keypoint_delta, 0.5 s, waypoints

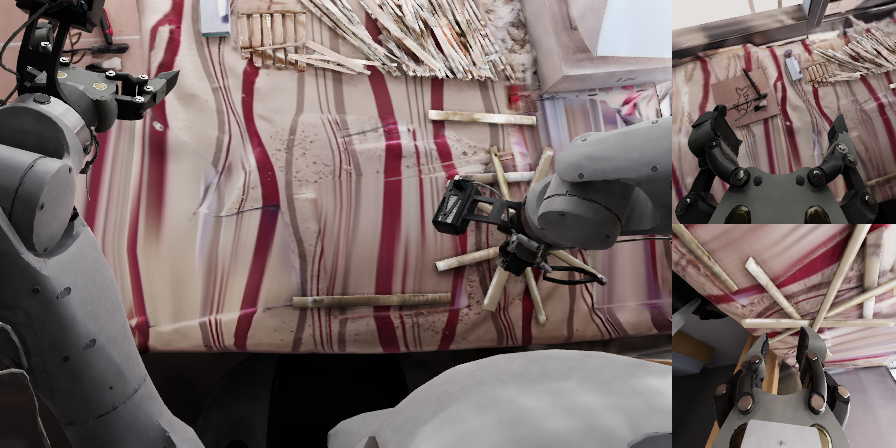R 360 773 112, 8 99 -11, 44 6 89, 39. L -149 635 296, 19 60 77, 97 -1 -23, 121. Camera 852, 15 97 18, 99 -15 0

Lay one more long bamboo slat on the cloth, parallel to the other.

R570526526493499495513499494
